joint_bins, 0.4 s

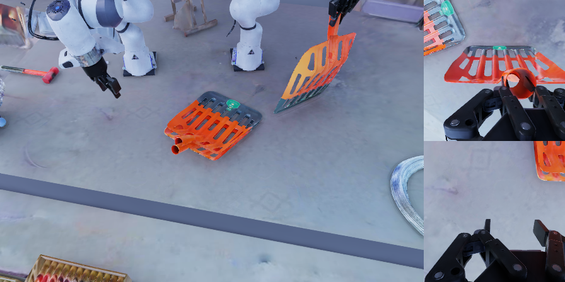R joints -6 2 2 -112 7 106 32, 527 -315 298, -14 12 -98, 64 77 1, 66. L joints 22 -17 8 -109 0 88 1, 388 524 461, -4 -8 -100, -46 89 -5, 29. Camera 1358 -15 1011, -63 5 -78, 8 100 0

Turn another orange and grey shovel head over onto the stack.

126 128 129 129 128 127 127 192 116 108 119 110 127 125 146 0
